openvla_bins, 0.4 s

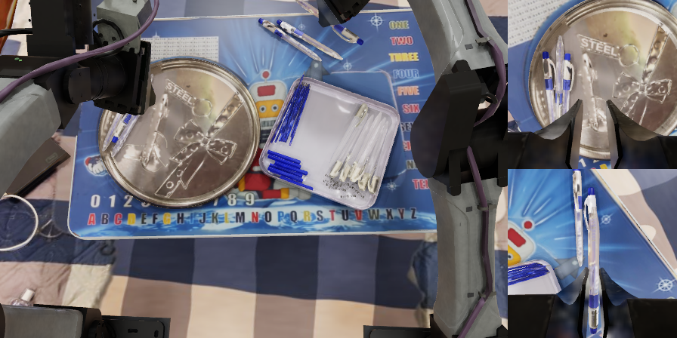R 119 -254 758, -45 0 90, 63 -71 31, 10. L -172 -116 704, 30 -25 92, 93 29 -23, 25. Camera 733, -2 -30 -95

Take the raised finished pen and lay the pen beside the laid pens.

128 132 148 129 130 124 15 119 137 137 118 119 137 74
